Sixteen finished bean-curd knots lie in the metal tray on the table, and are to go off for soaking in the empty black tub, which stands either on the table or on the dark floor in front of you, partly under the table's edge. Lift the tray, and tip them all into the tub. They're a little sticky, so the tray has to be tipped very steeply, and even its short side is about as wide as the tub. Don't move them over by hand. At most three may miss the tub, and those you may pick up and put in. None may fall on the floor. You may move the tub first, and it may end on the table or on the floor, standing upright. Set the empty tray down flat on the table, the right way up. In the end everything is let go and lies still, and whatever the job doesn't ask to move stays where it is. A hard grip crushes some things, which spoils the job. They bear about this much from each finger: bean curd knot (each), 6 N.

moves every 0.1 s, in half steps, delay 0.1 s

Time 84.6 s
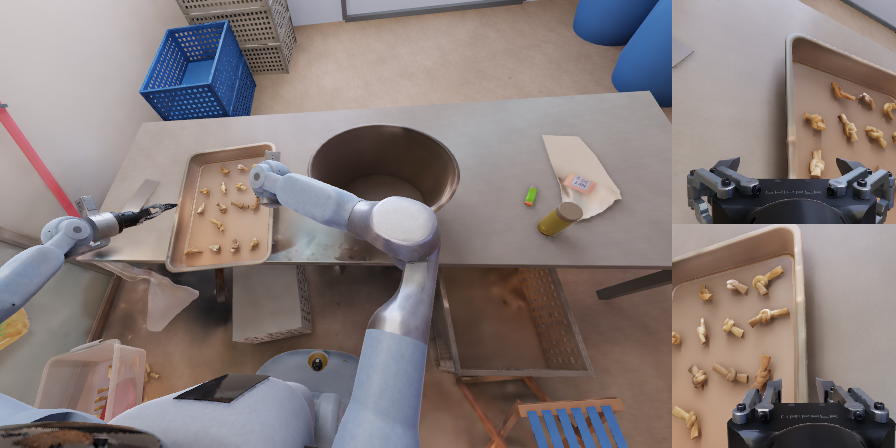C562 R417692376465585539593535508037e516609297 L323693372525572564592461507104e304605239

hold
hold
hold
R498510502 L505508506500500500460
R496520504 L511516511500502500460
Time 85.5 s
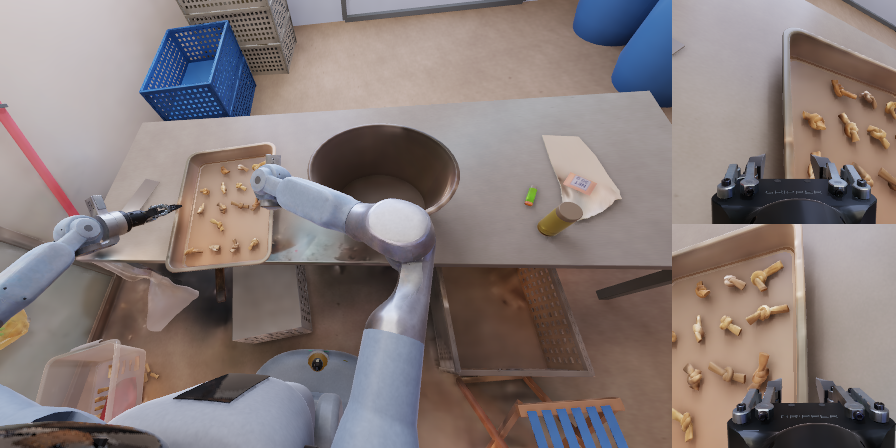C562 R415696377464585539593535508037e515611297 L326698375526572564592461507045e306606244

R497528506 L513524513e511494529
R498518504 L507516507e508490519
R497520506 L503514510
R493522511 L504516516
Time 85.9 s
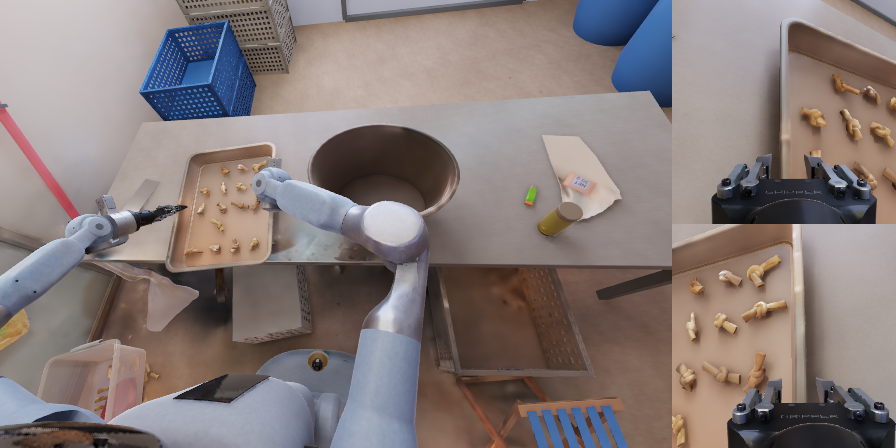C562 R415700377465585539593535508037e513613298 L329701377526573564592461507037e307606248

R493526509 L508520517
R497518506 L503516508
R499512506 L498508504
R500506502500502498462 L498504502500500500463
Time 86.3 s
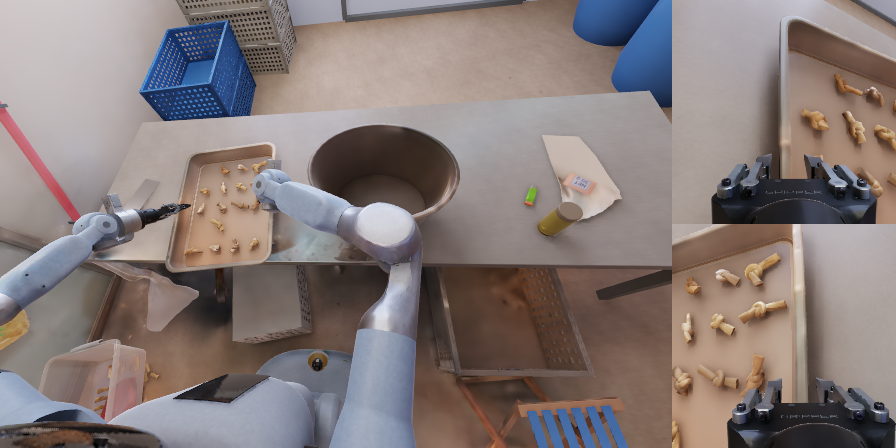C562 R413704379465585539593535508037e510615298 L330704380526573564592461507037e309607252

R500504500500502498462 L500502502500500500463
R498502500500500500475 L500502500500500500475
R498502500500500500489 L500500500500502500489
R498502498500500500489 L500500500500502500489
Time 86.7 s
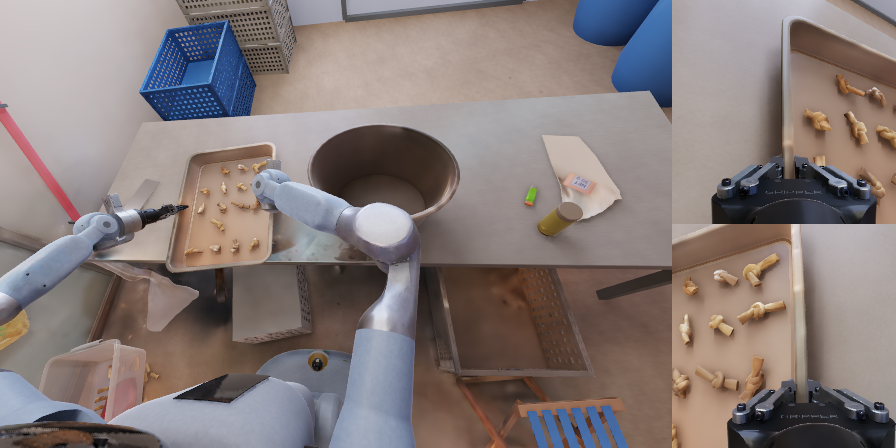C562 R413704380465585539593535507012e509616298 L330705380526573564592461507012e309607252

R500502498500500500489 L500500500500500500489
R500492500 L502490500
R502482500 L502480500
R504456504 L506454503e495478490
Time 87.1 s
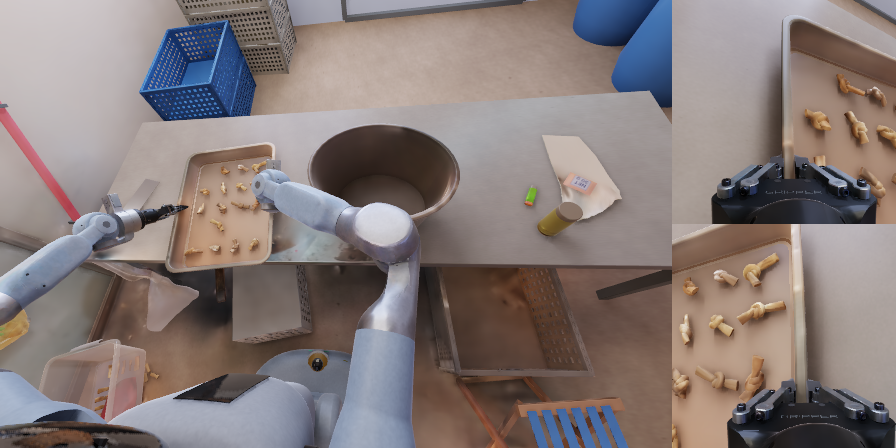C562 R413704379465585539593535507012e510615298 L329705379525573563592461508012e309606252

R507432509 L509428513504502500490e495472486
R516406523506500501490 L518400524508502501490
R523396526506500503490 L525390526508500501490
R527404526506502503490 L529398527508500499490
